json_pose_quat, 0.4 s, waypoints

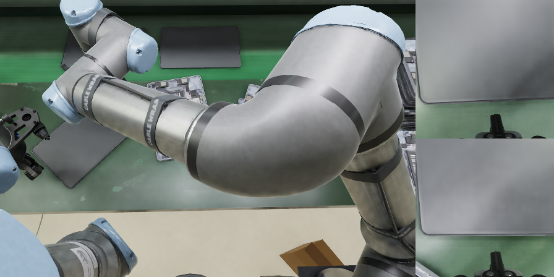R 536 221 42, 0 0 -100, 68 73 0, 0. L 321 418 42, 0 0 -100, -68 -73 0, 0. Camera 80 -4 747, 41 -2 -91, -2 -100 1
{"right": {"position": [0.536, 0.221, 0.042], "rotation": [0.002, 0.365, 0.931, -0.002], "gripper": 0.000}, "left": {"position": [0.321, 0.418, 0.042], "rotation": [0.000, -0.931, 0.366, -0.002], "gripper": 0.000}}

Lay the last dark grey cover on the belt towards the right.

{"right": {"position": [0.534, 0.222, 0.038], "rotation": [0.001, 0.361, 0.932, -0.002]}, "left": {"position": [0.318, 0.417, 0.037], "rotation": [0.000, -0.932, 0.363, -0.002]}}
